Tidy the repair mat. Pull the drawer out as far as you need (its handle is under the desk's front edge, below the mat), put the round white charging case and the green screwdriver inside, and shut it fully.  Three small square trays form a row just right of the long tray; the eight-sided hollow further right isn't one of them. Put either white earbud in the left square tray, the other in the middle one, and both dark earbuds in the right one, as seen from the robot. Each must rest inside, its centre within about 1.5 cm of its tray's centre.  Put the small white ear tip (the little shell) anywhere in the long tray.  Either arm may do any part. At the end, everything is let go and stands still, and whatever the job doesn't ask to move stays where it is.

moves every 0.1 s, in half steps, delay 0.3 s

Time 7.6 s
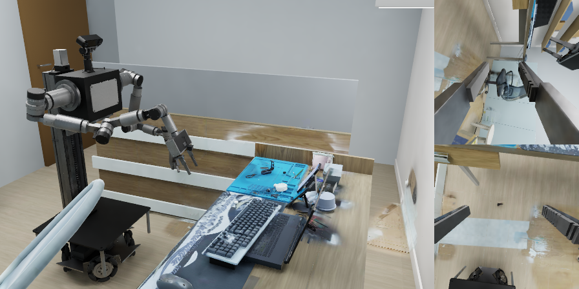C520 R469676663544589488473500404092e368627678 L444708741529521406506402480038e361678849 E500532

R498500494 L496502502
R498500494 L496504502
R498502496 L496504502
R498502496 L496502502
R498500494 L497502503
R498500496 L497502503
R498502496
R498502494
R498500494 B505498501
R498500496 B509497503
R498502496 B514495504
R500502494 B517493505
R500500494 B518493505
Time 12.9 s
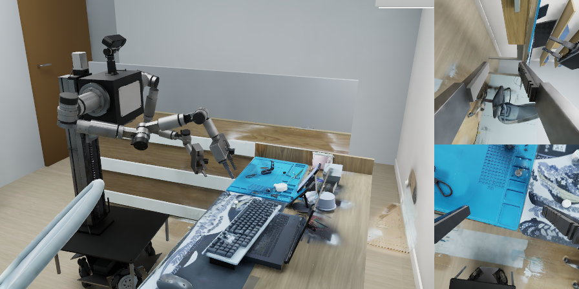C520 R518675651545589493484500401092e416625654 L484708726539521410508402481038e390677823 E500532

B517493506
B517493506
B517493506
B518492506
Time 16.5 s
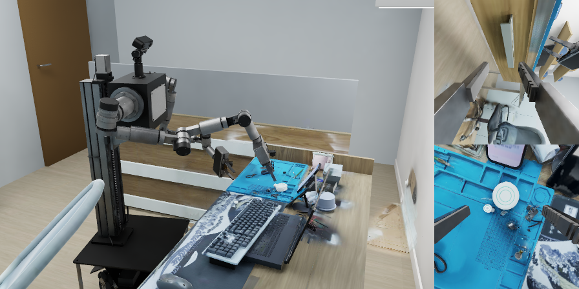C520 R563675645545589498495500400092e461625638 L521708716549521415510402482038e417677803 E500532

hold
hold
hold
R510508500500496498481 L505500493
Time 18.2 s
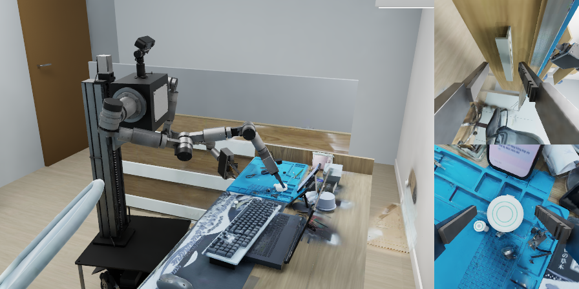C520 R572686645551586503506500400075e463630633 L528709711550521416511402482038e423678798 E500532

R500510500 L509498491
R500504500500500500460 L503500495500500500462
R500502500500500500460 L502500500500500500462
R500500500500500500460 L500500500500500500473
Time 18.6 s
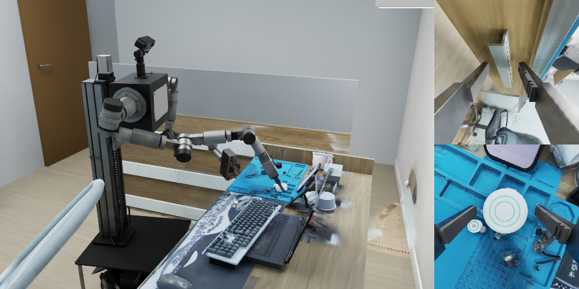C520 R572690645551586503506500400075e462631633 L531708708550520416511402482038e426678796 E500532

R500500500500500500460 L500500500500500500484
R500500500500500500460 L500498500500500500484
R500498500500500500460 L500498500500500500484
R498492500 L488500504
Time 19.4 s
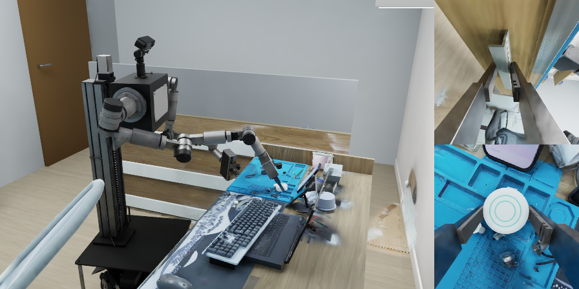C520 R572690645551586503505500400052e462631633 L530709709551521416511402483016e425678796 E500532

R500484500 L473500510
R500482500 L473500510
R500488500 L479500507
R500490500 L479500507
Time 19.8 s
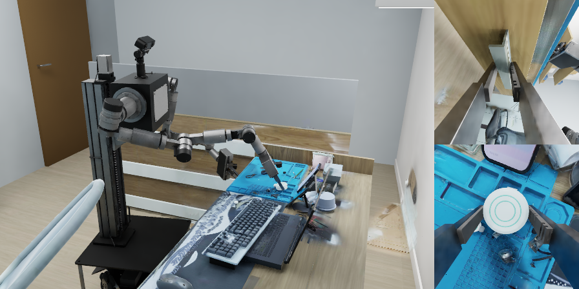C520 R572687644551586502505500400052e463630633 L525709711551521416511402483016e420678798 E500532

R500488502 L475500508
R500486502 L471500509
R500486500 L471500511
R500488500 L477502508
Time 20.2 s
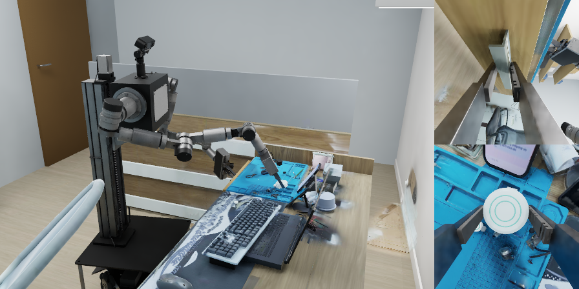C520 R572685644551586502505500400052e463629633 L521709712551521416511402483016e415677799 E500532

R500490500 L477500508
R500492500 L473500510
R502492500 L471500511
R500492500 L475500508
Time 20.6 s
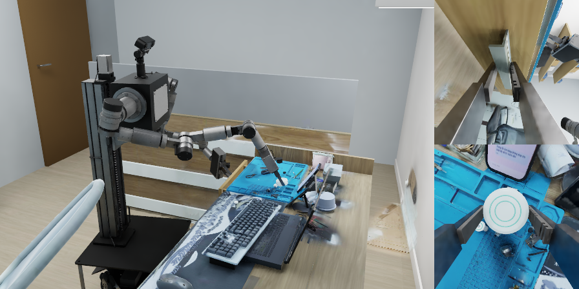C520 R572682644551586502505500400052e463629634 L516709714551520416511402483016e410676801 E500532

R500492500 L477502508
L486500504
L486500504
L483500507
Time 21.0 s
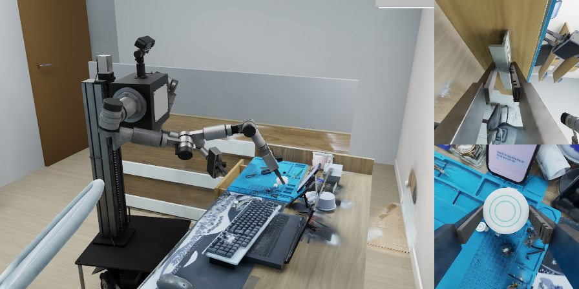C520 R572681644551586502505500400052e463628634 L511709717551520416511402483016e406676803 E500532

L483500505
L485500504
L485500504
L486500504
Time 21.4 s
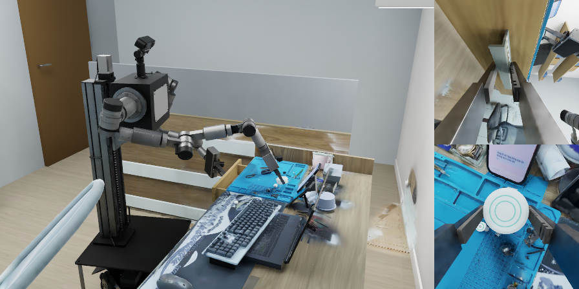C520 R572681644551586502505500400052e463628634 L508709718551520416511402483016e403675804 E500532

L488500504
L488500504
L488500502
L490500502
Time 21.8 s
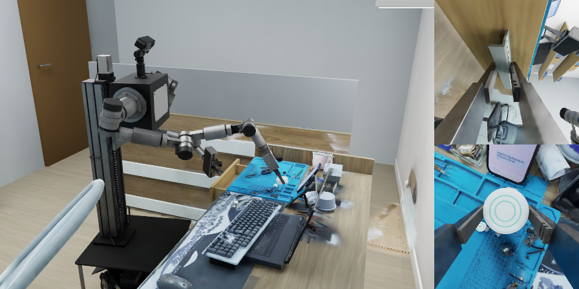C520 R572681644551586502505500400052e463628634 L506709719551520416511402483016e401674804 E500532

L492500501
L490500502
L490500504
L490500504
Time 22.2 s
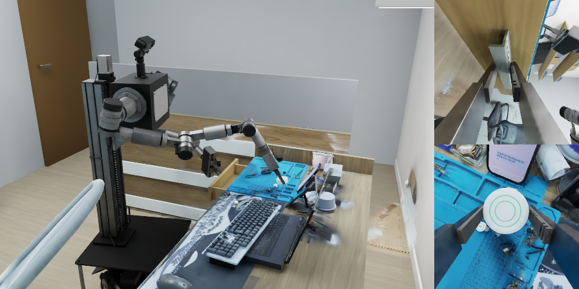C520 R572681644551586502505500400052e463628634 L504709719551520416511402483016e399674805 E500532

L490500502
L490500502
L490500504
L490500504
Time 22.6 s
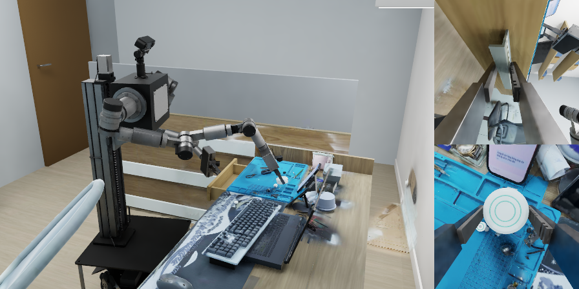C520 R572681644551586502505500400052e463628634 L502709720551520416511402483016e398673806 E500532

L492500501e492498491
Le494498491
hold
hold
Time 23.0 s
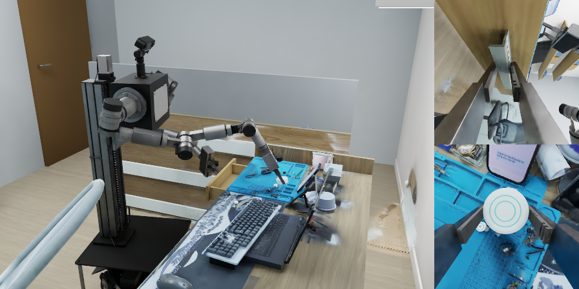C520 R572681644551586502505500400052e463628634 L501709721550520416511402483016e397673806 E500532

hold
R494502503e496508503
R475506510501502504490e489518508
R453508524501502508490e482528513
R428514544500500512490e475540518
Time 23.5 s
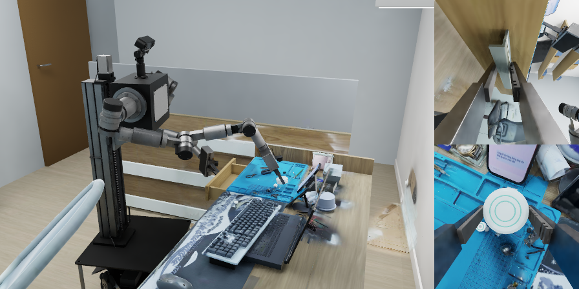C520 R572680644552586502505500400052e463629634 L501709721550520416511402483016e396673805 E500532

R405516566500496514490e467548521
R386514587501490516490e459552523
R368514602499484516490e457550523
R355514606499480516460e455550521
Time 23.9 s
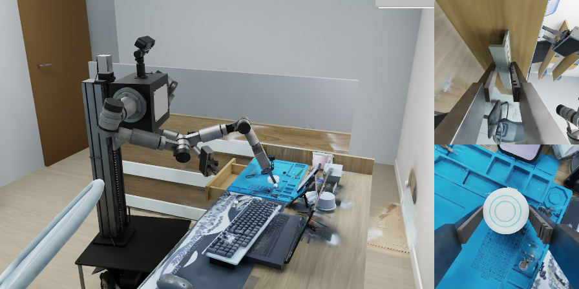C520 R557683653544590503505500400052e458636637 L501709721550520416511402483016e396672805 E500532

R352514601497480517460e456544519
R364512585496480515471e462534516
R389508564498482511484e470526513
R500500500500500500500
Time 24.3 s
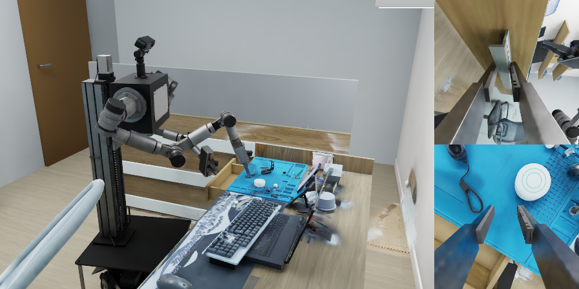C520 R528685674533594506518500402016e450646641 L501709721550520416511402483016e396672805 E500532

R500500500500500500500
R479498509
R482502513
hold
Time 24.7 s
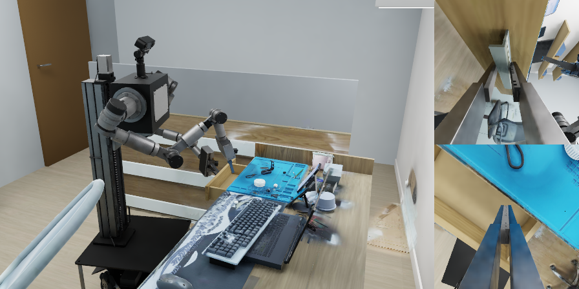C520 R518686680529595507523500403000e446649643 L500709721550520416511402483016e396672805 E500532

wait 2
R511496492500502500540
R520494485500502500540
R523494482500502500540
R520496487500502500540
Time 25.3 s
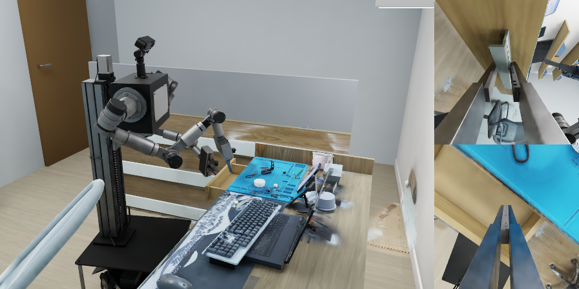C520 R515686682527596508525501403008e446649643 L500709721550520416511402483016e396672805 E500532

R520494487500502500539
R520494485500502500526
R522494484500502500513
R524494484500504500500
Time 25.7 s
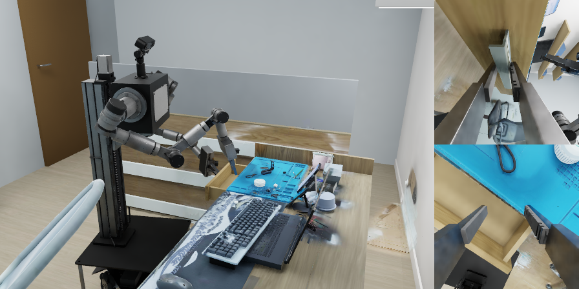C520 R520685679528596507523500403061e449647641 L500709721550520416511402483016e396672805 E500532

R522494484
R520494485
R522494484500502500500e509486505
R524494484e509484507
